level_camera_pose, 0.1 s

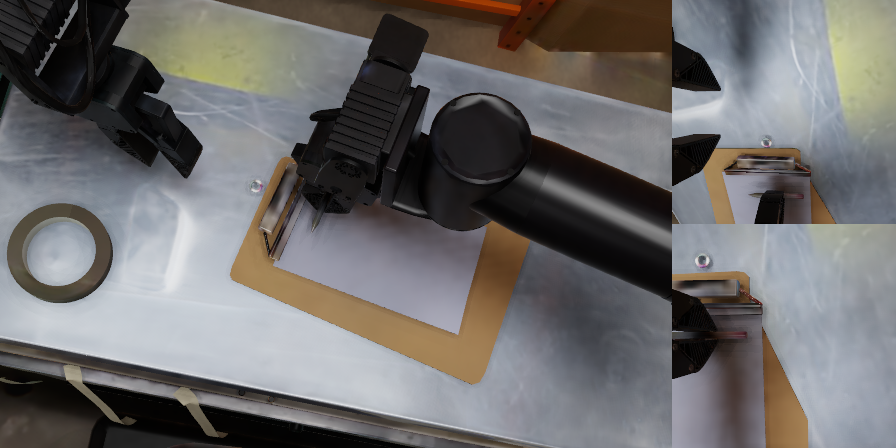R 114 823 240, 0 100 0, 92 0 -38, 6. L -57 763 259, 35 92 -15, 85 -38 -37, 41. Camera 860, 14 96 25, 99 -15 0
R528706310500600500592500462006 L486691315535592485585462463041

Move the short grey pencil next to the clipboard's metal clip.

R527708307500600500592500461000 L486691315535592485585462463040
